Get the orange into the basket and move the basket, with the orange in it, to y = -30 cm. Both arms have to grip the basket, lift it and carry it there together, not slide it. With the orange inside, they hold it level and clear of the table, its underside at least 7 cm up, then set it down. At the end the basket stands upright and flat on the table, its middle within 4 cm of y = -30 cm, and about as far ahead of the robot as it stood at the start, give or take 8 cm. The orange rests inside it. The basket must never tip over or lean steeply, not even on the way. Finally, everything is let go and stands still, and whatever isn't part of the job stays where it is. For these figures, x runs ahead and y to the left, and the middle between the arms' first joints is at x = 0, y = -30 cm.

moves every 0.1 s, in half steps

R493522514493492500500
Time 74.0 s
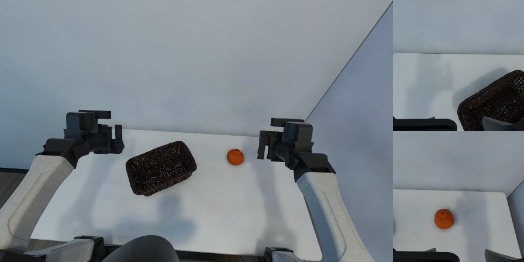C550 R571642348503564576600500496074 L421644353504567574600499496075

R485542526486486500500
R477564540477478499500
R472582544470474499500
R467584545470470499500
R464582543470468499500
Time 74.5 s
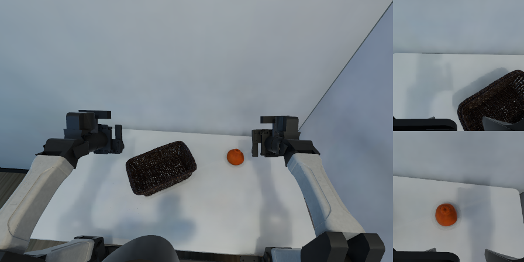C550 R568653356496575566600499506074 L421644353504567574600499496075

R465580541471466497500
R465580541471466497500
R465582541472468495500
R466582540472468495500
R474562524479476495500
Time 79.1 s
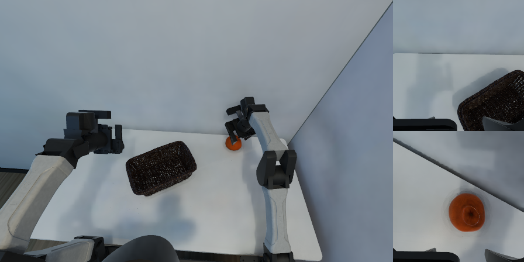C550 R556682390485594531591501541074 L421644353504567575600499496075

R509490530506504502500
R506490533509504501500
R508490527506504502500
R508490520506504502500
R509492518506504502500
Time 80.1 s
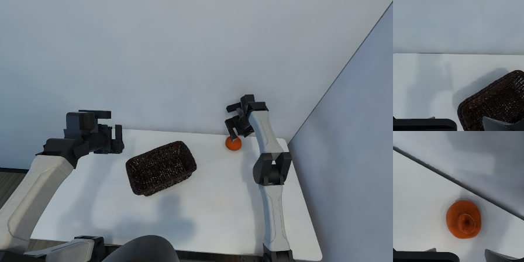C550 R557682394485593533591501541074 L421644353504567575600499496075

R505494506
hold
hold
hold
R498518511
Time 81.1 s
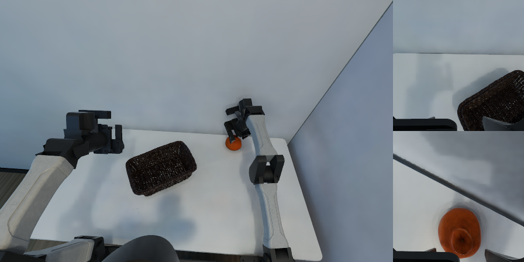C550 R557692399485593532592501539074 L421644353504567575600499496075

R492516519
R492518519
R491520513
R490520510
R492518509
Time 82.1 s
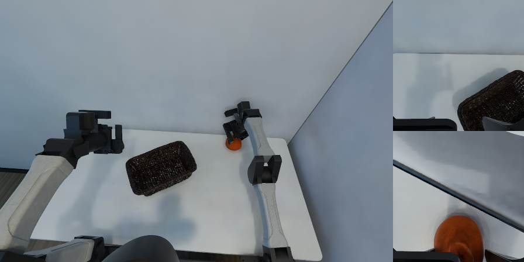C550 R556698401484593534592501539074 L421644353504567575600499496075

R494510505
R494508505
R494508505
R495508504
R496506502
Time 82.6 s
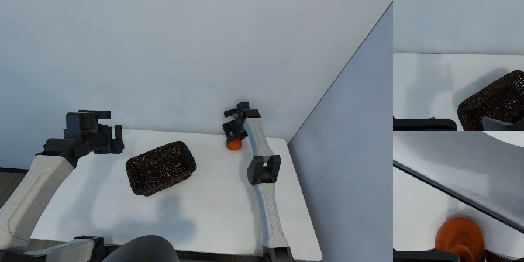C550 R555698402484593534592501539074 L421644353504567575600499496075

R499504502
hold
R499500502501498498494
R499500502500498500494
R500500500500500500488
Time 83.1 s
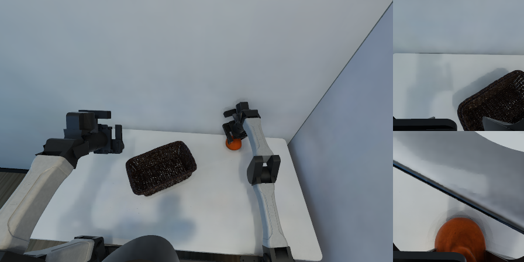C550 R555699402485593534592501539069 L421643353504567575600499496075

R500498500500500500488
R500498500500500500488
R500498500500500500488
R500498500500500500494
R500498500500500500494
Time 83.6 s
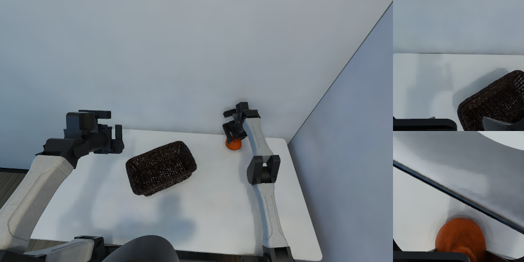C550 R555699402485593534592501539067 L421643353504567575600499496075

R492470497506500502494
R487440494511500505504
R485436494511500505500
R470424499515500506500
R456422487509500504500
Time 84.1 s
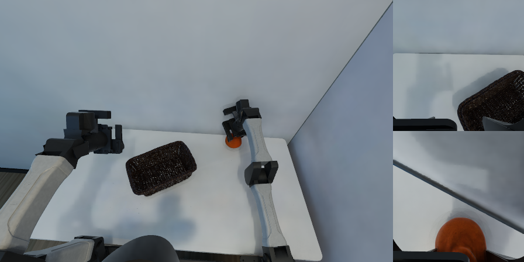C550 R554693401484592537592499540067 L421643353504567575600499496075

R446414476505500503500
R456416482507500504500
R459392482511502505500
R463374480515504506500
R459362475517506507500
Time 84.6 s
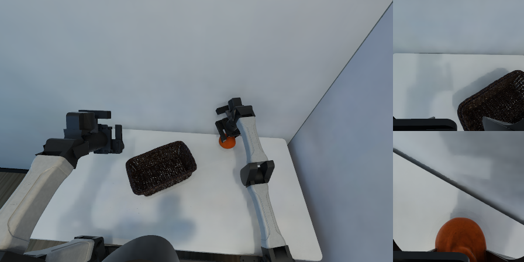C550 R544688397482592534590501543067 L421643353504567575600499496075

R465376481518504505500
R459372482522504507500
R457368478522504507500
R455364477523506509500
R447366471522504507500
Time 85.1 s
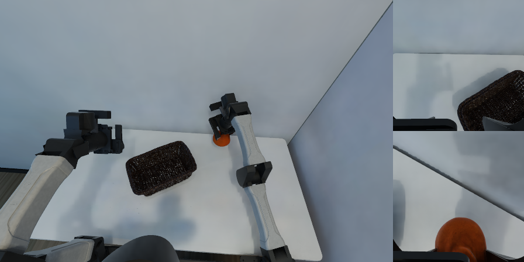C550 R533676393481590538590501543067 L421643353504567575600499496075

R440372464517504507500
R434390458515504506500
R431410456513506506500
R432432454509506504500
R433442457507506504500
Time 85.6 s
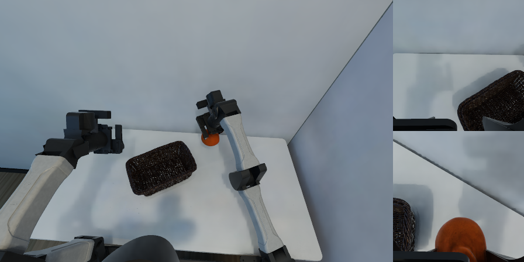C550 R518667385479589541589500545067 L421643353504567575600499496075

R433448457508506506500
R434448455511506505500
R432446458511508505500 L503520485495490497500
R459446472511508505500 L503520485495490497500
R486448485510508507500 L502520487495490497500
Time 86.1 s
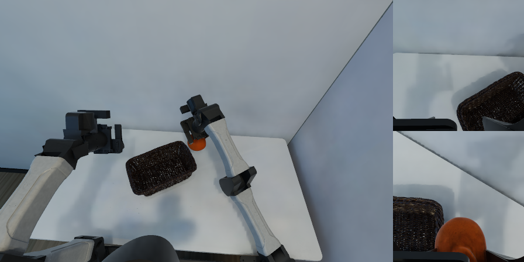C550 R502666378479588542588499547067 L421643353503566575600498498075

R508454496507508504500 L501524488494494498500
R519454501507510504500 L501528488493496500500
R517454500507508504500 L502528489493496500500
R517454500507508504500 L502528489493496500500
R516456498507506504500 L501522491494498501500
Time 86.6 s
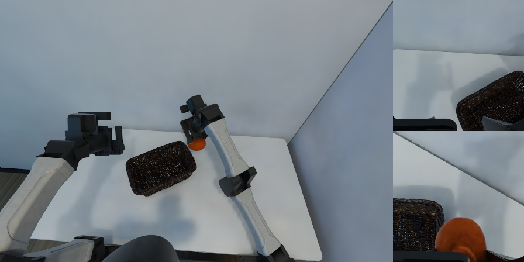C550 R502666378480588542590499544067 L421645352502567574600497500075

R509460497507502504500 L499512494
R502470497505500503500 L499504497
R499486497
hold
R498506499
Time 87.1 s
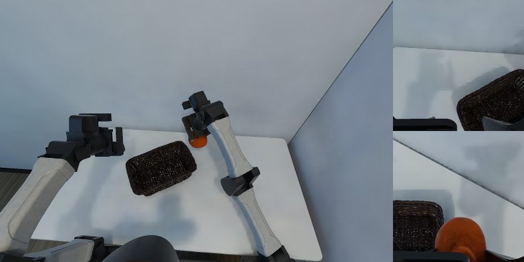C550 R504660378479586546590500543067 L421646351501568573600498500075

R498506499
R497506501
R497506501
R497506501
R497506501
R498506499
R498506499
R498506499
R496504499
R487504501
R476500500503500499500
R461494493
R444480486508500503500
R434472477509500504500
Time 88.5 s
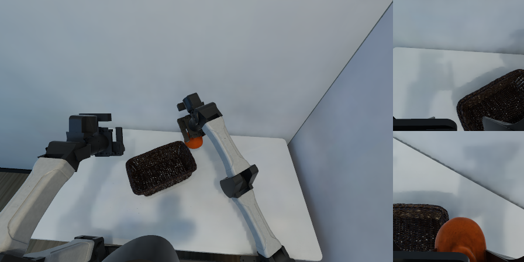C550 R497662378478586546590499544067 L421646351501568573600498500075

R431470470512500503500
R432472466512502503500
R433478464512504503500
R432480461515504506500
R437498457513504506500
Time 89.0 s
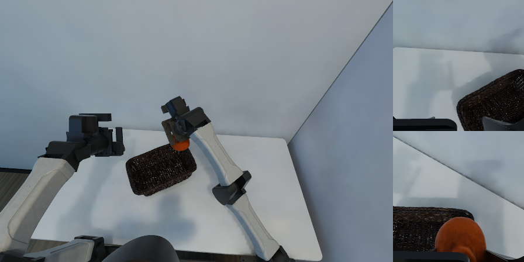C550 R483654369473580553588499547067 L421646351501568573600498500075

R441528455508504503500
R448550455503506499500
R457552456503506499500
R465542459504506501500
R475534461506506502500
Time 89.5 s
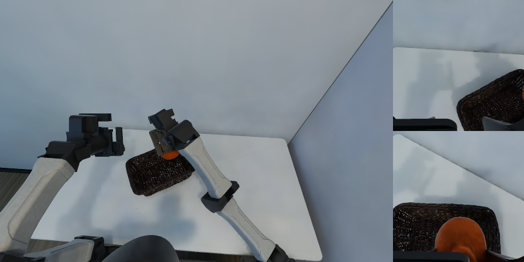C550 R472657359471578555588499547067 L421646351501568573600498500075

R486532467507506504500
R497534476507504504500
R506534485505504503500
R507534486505504503500
R507534483505502503500
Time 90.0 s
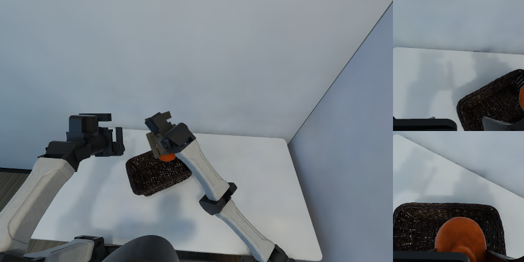C550 R470658358473578556589498545067 L421646351501568573600498500075

R505528482505500506500
R505516479507498507500
R505508479508498510500
R505504479508498510500
R503504478508498510500
R505504479508498510500
R505504479508498510500
R505504479508498510500
R505504479508498510500
R506506480508498510500
R506506480508498510500
R506506480508498510500
R491510496494500498500 L503518488495490497494
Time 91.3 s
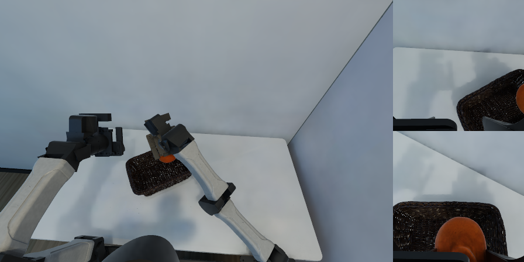C550 R470661358475579556590497544067 L421646351501568573600498500072

R481524492486498495500 L505538475492480494494
R472534488480498494500 L507554461488470489493
R471522483478498497500 L503560456487462487495
R476506479483498503500 L500558457487458487500
R481500478489500505500 L500558457490456486500
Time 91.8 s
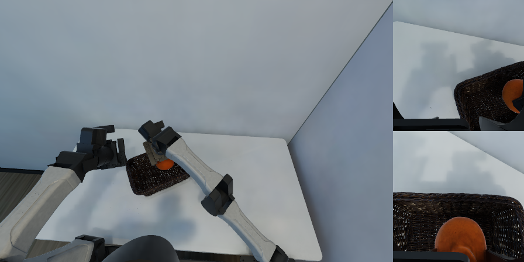C550 R465675357481587545589496545067 L424658342495575566599493515063

R481510485489500505500 L503558456490456486500
R482526488489500502500 L502560455491454484500
R485544490486500500500 L501556460491456484500
R488560489483500496500 L500548464493460486500
R491566492485500494500 L501532477496468488500
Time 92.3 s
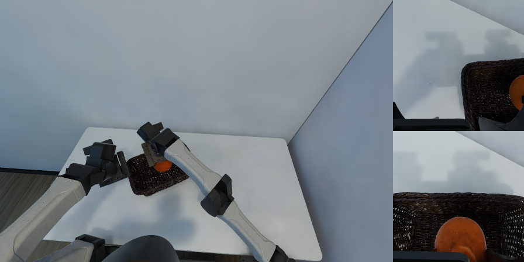C550 R463678356480588543589499545067 L425670333487580558592487538062

R494570491489500495500 L498516489500478493500
R495560494492500494500 L497504498501486496500
R498546492496500499500 L496500499501492498500
R500544490 L497500501500494500500
R507528486
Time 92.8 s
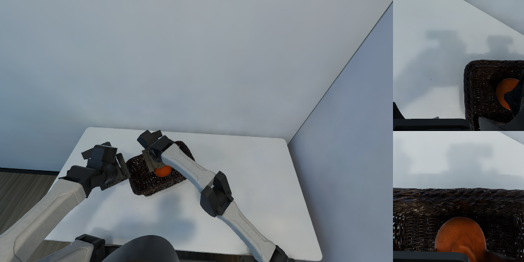C550 R462692356483590540589497545067 L426671332486581557589485543062

R510488485502498504500
R504466491504498508500
R502476494504498508500
R503484492505498506500
R503486492505498506500
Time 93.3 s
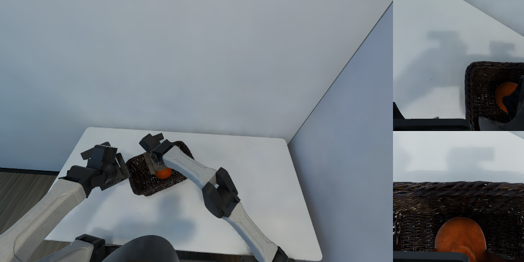C550 R462694356480589542589499545067 L425671332485580557588485545062

R504486493
R506486492
R506484492
R506484492
R506484492
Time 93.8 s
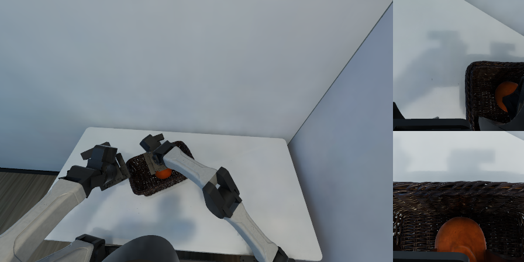C550 R462694356479588543589499545067 L425671332484581557588485545062

R506484492
R504484493
R502486497
R500488500
R499488502
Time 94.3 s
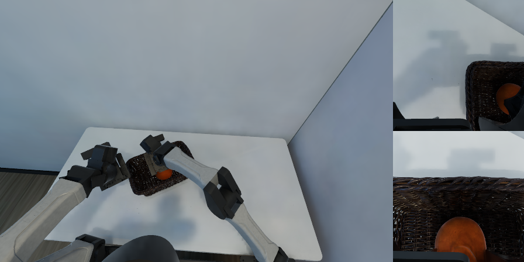C550 R463693354480588542589499545067 L425671332484581557588486545062

R498490503
R498490503
R499492502
R499494502
R499496502
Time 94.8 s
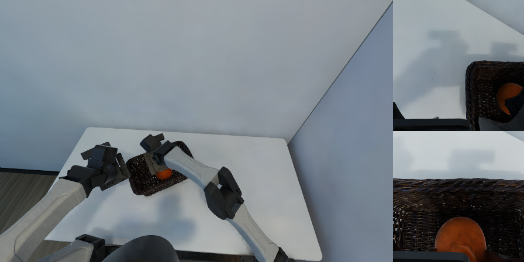C550 R463692354479588543589499545067 L425672332484581557588486545062

hold
hold
hold
R499500502500500500514
R499500502500500500508
R499500502500500500506
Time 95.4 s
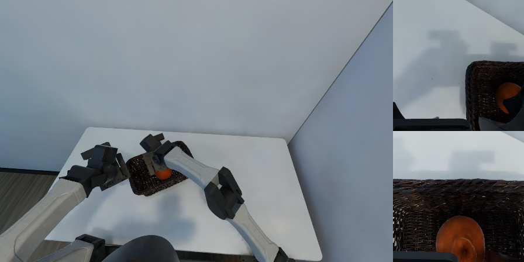C550 R463692355479588543589499546075 L425672332484581557588486545062

hold
hold
hold
hold
R499492502
R500486500
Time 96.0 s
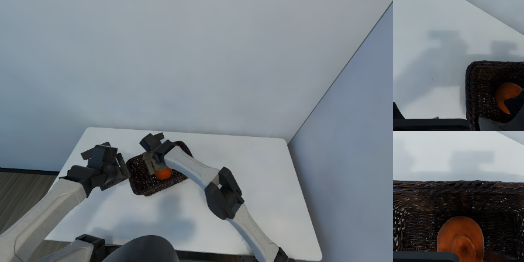C550 R462690355479588543589499546074 L425672332484581557588486545062

R499472502503500502500
R500466500506500502500
R503446499508500503500
R503420499511502505500
R499402502515502506500
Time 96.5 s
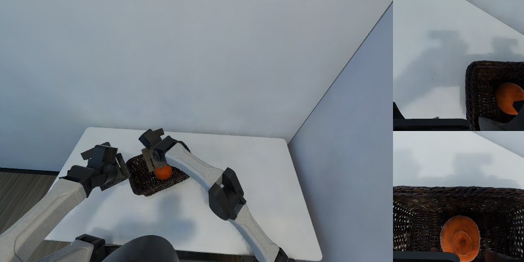C550 R463681355477586545589500546074 L425672332484581557588486545062

R497420505514502505500
R509434508509502504500
R525450512505502503500
R551476520497502501500
R569492527492502502500
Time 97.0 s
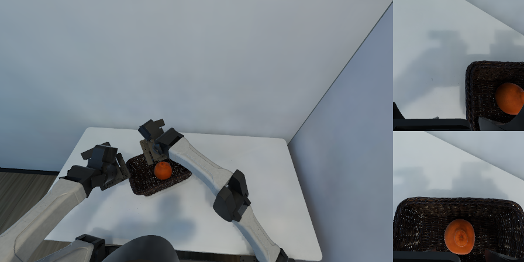C550 R465667356472582549589502546074 L425671332484581557588486545062

R586510534487502501495
R588526534484500502495
R584534526486498503500
R579532520491496506500
R552526506492494504500
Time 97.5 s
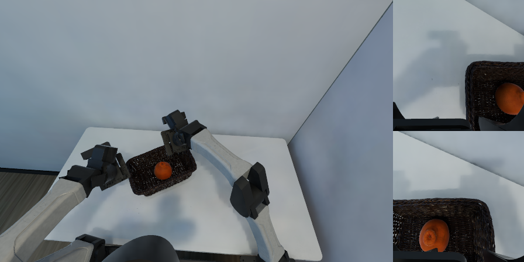C550 R482668365470583547590508543069 L425671332484581557588486545062

R549522502494494505495
R546522507496496507495
R548526501493496503500
R539526503493498500500
R535526502494498501500 L507500504
